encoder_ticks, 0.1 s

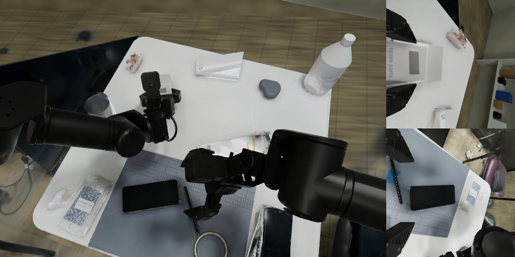R joints -90 -38 101 -118 -54 34 36, 316 84 114, -21 56 -80, 92 38 3, 108. L joints -89 41 -128 -95 124 -29 60, 629 272 40, 70 34 -63, 44 -90 0, 78. Camera 172 10 759, 44 14 -89, 30 -95 0
1028,1616,3195,701,1434,2430,2453,108,1031,2510,590,970,3453,1722,2733,78

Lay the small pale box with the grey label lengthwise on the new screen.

1028,1616,3195,701,1434,2430,2453,108,1029,2527,589,960,3434,1729,2707,70
